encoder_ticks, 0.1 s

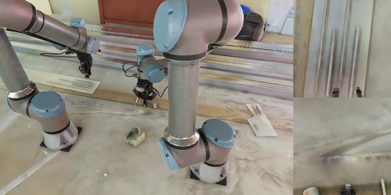R joints 121 -80 129 -138 -90 36, 299 3 23, -1 0 -100, 8 100 0, 6. L joints 77 -92 132 -130 -90 75, 404 371 75, -1 0 -100, 100 4 -1, 24. Camera -533 -204 795, 74 18 -65, 23 -97 0
3425,1137,3515,476,1029,2459,6,2922,999,3550,574,1029,2903,24

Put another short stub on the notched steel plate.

3425,1110,3500,515,1030,2459,0,2922,999,3550,573,1029,2903,24
